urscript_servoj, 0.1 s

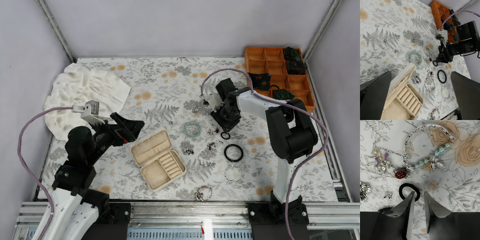R joints 23 113 73 -39 -5 -21, 335 -157 23, 16 17 -97, 71 -71 -1, 15. L joints -16 29 28 -12 13 -39, 235 188 243, 87 -44 -20, -23 -73 64, 92. Camera -180 10 971, 51 2 -86, 1 -100 -2
servoj([0.4063, 1.9669, 1.2656, -0.6778, -0.0915, -0.3742]) # right
rq_move(213) # right
servoj([-0.2763, 0.4998, 0.4913, -0.2078, 0.2249, -0.6761]) # left
rq_move(0) # left

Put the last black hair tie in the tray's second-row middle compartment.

servoj([0.4036, 1.9731, 1.2264, -0.6547, -0.0892, -0.3762]) # right
rq_move(211) # right
